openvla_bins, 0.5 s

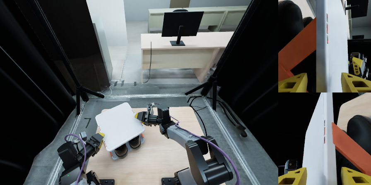R -10 161 713, -90 -3 43, 35 53 78, 37. L -213 257 635, 45 -38 81, 28 -80 -53, 37. Camera 796, -2 -70 -71

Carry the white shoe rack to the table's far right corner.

125 129 129 128 130 127 0 130 127 131 128 130 130 0
